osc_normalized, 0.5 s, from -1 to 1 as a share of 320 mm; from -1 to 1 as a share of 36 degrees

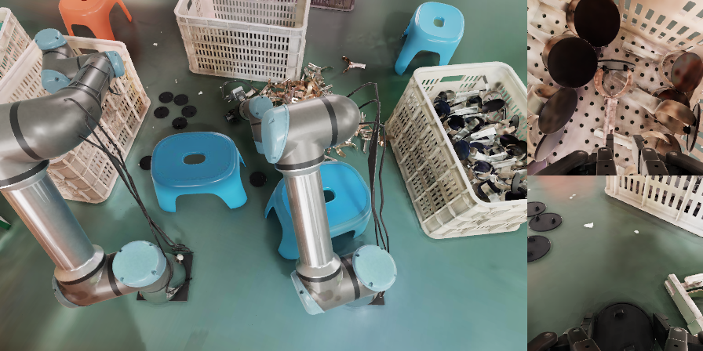R 672 114 21, 54 38 -75, 58 -82 0, 65. L 604 621 122, 4 0 -100, 28 -96 1, 24. Camera -177 -20 1017, 48 1 -88, 2 -100 0

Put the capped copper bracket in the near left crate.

[0.000, 0.000, 0.020, 0.000, 0.000, 0.000, 0.43, 0.000, 0.000, -0.001, 0.000, 0.000, 0.000, 0.47]
